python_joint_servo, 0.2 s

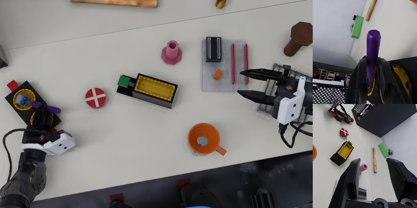R joints -16 -64 -10 8 35 -29 71, 287 -183 224, 45 86 -24, 68 -15 72, 33. L joints -43 67 -84 33 -12 -29 40, 367 248 53, 95 -27 -14, -23 -33 -92, 13. Camera 77 36 958, 26 -5 -96, -20 -98 0
right.servo_j([-0.284, -1.118, -0.169, 0.133, 0.603, -0.503, 1.245])
right.gripper.move(0.033)
left.servo_j([-0.753, 1.163, -1.470, 0.575, -0.211, -0.502, 0.696])
left.gripper.move(0.013)

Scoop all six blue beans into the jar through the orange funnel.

right.gripper.move(0.034)
left.servo_j([-0.764, 1.220, -1.465, 0.499, -0.225, -0.500, 0.672])
left.gripper.move(0.000)
